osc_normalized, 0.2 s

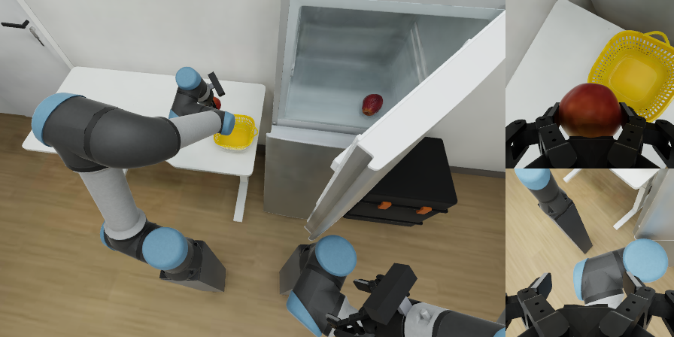R -125 -197 541, 23 40 -89, 69 -71 -14, 85. L 628 192 254, 43 -11 -90, -81 -48 -32, 65. Camera -140 -18 1116, 47 2 -88, 4 -100 -1

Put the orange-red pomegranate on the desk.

[0.000, 0.000, 0.000, 0.000, 0.000, 0.000, -1.00, 0.047, 0.319, -0.165, 0.035, -0.016, 0.149, 0.41]
